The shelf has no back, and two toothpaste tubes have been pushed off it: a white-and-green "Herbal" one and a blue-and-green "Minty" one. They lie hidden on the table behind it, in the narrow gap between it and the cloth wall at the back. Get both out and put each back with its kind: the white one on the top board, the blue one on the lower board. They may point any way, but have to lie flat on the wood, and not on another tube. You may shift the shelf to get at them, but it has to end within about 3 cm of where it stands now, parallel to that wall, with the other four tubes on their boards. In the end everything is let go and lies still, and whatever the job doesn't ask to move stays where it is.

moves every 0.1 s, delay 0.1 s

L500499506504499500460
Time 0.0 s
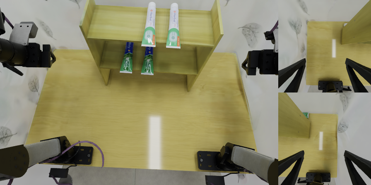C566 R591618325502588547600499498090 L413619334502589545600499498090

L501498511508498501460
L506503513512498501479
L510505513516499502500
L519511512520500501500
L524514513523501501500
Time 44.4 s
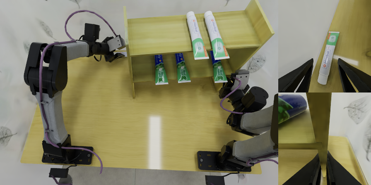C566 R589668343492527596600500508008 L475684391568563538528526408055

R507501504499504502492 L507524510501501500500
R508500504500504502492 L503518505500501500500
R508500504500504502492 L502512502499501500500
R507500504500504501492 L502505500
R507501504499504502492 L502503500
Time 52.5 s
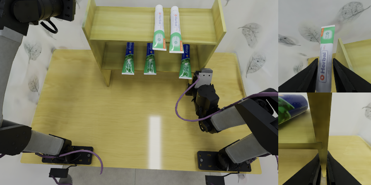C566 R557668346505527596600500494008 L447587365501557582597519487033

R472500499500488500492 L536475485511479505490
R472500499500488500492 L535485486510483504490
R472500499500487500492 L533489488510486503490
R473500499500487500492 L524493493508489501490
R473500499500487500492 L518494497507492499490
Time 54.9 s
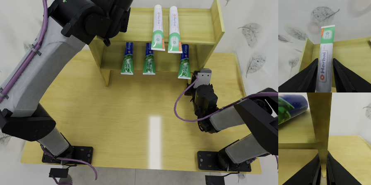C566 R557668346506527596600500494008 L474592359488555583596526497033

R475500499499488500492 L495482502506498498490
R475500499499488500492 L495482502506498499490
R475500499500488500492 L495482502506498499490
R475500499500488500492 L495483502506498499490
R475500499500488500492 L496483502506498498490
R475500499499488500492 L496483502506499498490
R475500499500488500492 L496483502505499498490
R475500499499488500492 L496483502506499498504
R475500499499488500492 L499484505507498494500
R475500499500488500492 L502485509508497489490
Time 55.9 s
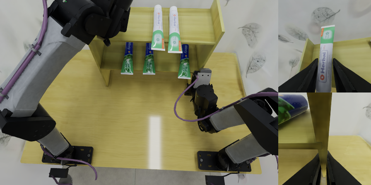C566 R557668346506527596600500494008 L474592359487554583597526498033

R475500499500488500492 L501497512507496489490
R475500499499488500492 L499508513506496489490
R475500499500488500492 L496513510505497493490
R475500499499488500492 L492508509505498494490
R475500499500488500492 L490497505505498496504
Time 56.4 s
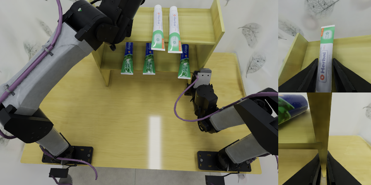C566 R557668346506527596600500494008 L475604362486556582597524500033

R475500499500488500492 L489491501505498497500
R475500499499488500492 L490492501503498498490
R475500499499488500492 L490492501503499499490
R475500499499488500492 L491493501502499500504
R475500499499488500492 L491493501
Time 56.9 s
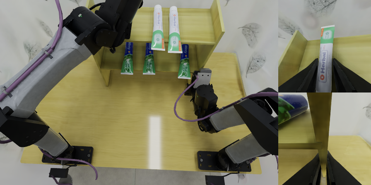C566 R556668346506527596600500494008 L475603362488554583598521501033

R475500499499488500492 L491493501501499500490
R475500499500488500492 L491493501
R475500499499488500492 L491493501501499500504
R475500499500488500492 L491493501
R475500499500488500492 L491493501501499500490
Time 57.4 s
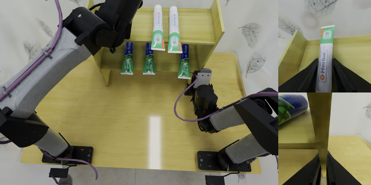C566 R556668346506527596600500494008 L475603362488554583598521501033

R475500499499488500492 L491493501
R475500499500488500492 L491493501502498500504
R475500499499488500492 L494493499
R475500499499488500492 L496493498502500500490
R475500499500488500492 L497493498
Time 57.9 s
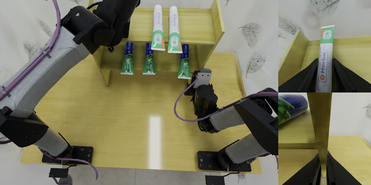C566 R556668346506527596600500494008 L474603363487554583598521502033

R475500499499488500492 L497493498502500500504
R475500499499488500492 L497493499
R475500499499488500492 L497493499502500500490
R475500499499488500492 L497493499
R475500499499488500492 L497493499502500500504
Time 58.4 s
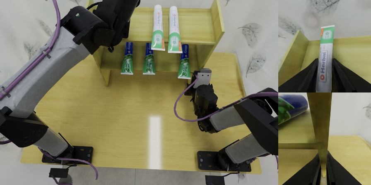C566 R556668346506527596600500494008 L474603363487554583598521502033

R475500499499488500492 L497493499
R475500499499488500492 L497493499502500500490
R475500499500488500492 L497493499
R475500499499488500492 L498493499502499500504
R475500499499488500492 L498494500
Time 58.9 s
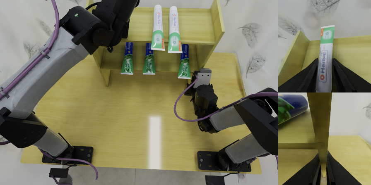C566 R556668346506527596600500494008 L473602362487554583598522501033

R475500499499488500492 L499496500501499500490
R475500499499488500492 L499496500
R475500499499488500492 L499500500501499500504
R475500499499488500492 L499503500500500500500
R475500499500488500492 L499506500500500500490
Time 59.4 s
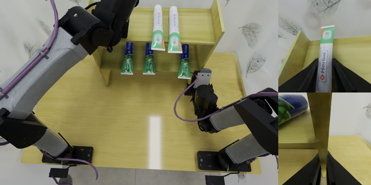C566 R556668346506527596600500494008 L473603362487554583598522501033

R475500499499488500492 L500506501
R475500499499488500492 L500505502499500500504
R475500499500488500492 L501506502
R475500499500488500492 L501506502
R475500499499488500492 L501506502498500501490
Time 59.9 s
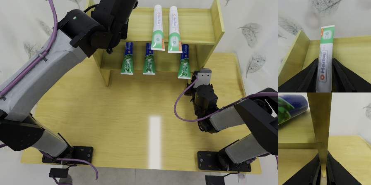C566 R556668346506527596600500494008 L473603362488553584598521501033

R475500499500488500492 L501506502
R475500499500488500492 L501506502498500501504
R475500499500488500492 L501506502
R475500499499488500492 L501506502
R475500499499488500492 L501506502498500501490
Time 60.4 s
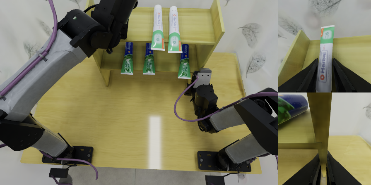C566 R556668346506527596600500494008 L473603362488553584598521501033

R475500499500488500492 L501506502
R475500499499488500492 L501506502498500501504
R475500499499488500492 L501505501
R475500499500488500492 L501505501
R475500499499488500492 L501505501498500501490
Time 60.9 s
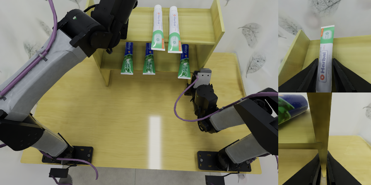C566 R556668346506527596600500494008 L473603362488553584598521501033

R475500499499488500492 L501505501
R475500499500488500492 L501505501499500501504
R475500499500488500492 L501505501
R475500499499488500492 L501505501
R475500499499488500492 L501505501499500501490
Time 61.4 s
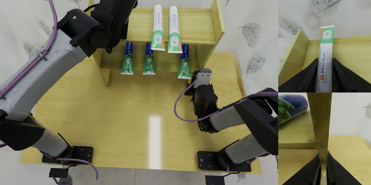C566 R556668346506527596600500494008 L473603362488554583598521501032

R475500499500488500492 L501505501
R475500499499488500492 L501505501499500501504
R475500499499488500492 L501505501
R475500499499488500492 L501505501
R475500499500488500492 L501505501499500501490
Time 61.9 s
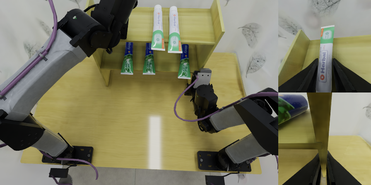C566 R556668346506527596600500494008 L473603362488554583598521501032

R475500499500488500492 L501505501
R487500499500494500532 L499502500498500502524
R499500500500500500532 L498500498497499503524
R500500499500500500524 L498498497497499502516
R504501499 L498497495
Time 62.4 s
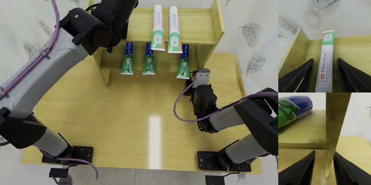C566 R555668346503527596600501497039 L472604363485555582597523502055

R503501496 L496493491498499501500
R503500492 L494489487
R504499483498501500500 L491476476
R507499474497501500500 L490463467500501499500
R508499469493500499500 L486455458502502495500
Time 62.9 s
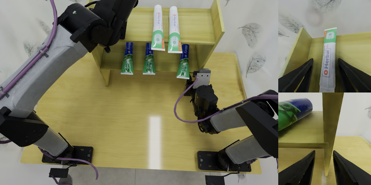C566 R555665343502525597600501497039 L470601360483557580597526502055

R511504468489500499500 L483455451503504493500
R512508471485500498500 L474461448503505493500
R513517471482499497500 L470465449503506492500
R512525473478498495500 L468474453502506493500
R512527475477497495500 L469483457500506495500
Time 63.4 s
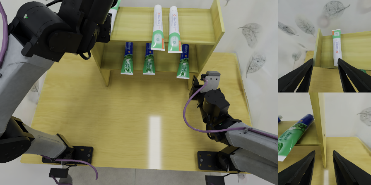C566 R557658335500529596600504499039 L460588344490555583598519499055

R511523478478497496500 L470488464500505496500
R510518481480497497500 L470490469500505497500
R508517483481497497500 L470490475501503496500
R507516485483497497500 L473489478502503496500
R505515487486498498500 L480488484503501496500
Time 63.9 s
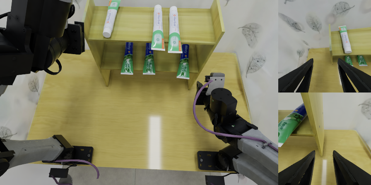C566 R561659330499545589600502501039 L448585334493555583599515498055

R503513489489498498500 L485489488503499496500
R502510492492498499500 L492491492503500496500
R502507494494499499500 L496493493502501497500
R501504496496500500500 L497493493502501497500
R500502497 L498493493502502497500
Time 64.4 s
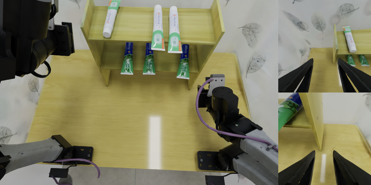C566 R562662328498552585600500502039 L444584333492554584599514500055

R500502498 L499493493502502497500
R500502498 L499493493502502497500
R500501498 L499493492502502497500
R500501498 L499493492502502497500
R501501499 L499492492503502497500
L499492492503502497500
L499493493502502497500
L499493493502502497500
L499492493503502497500
L499492493503502497500
R501501499 L499492493503502497500
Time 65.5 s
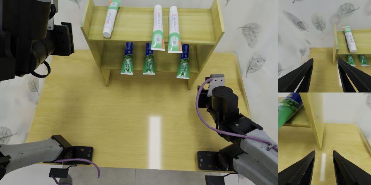C566 R562662327498553585600500502039 L444584333492555583599514500055

R500501499 L499492493503502497500
L499492493503502497500
L500493494502502497500
L502495497501501498500
L503498500
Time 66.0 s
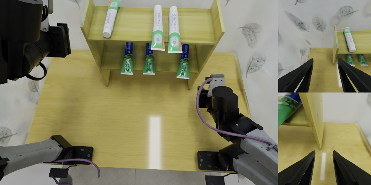C566 R562662327498554584600500502039 L443582331494553585599512500055

L503499500
L503499501
L503498500
L503498500
L503498500
L502498501
L502498500
L502498500
L503498500
L502498500
L502498500
L502498500
L502498500
L502498500
L502498500
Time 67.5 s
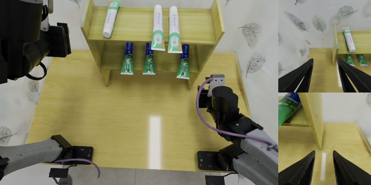C566 R562662327498554584600501502039 L443582331494553584599512500055

done
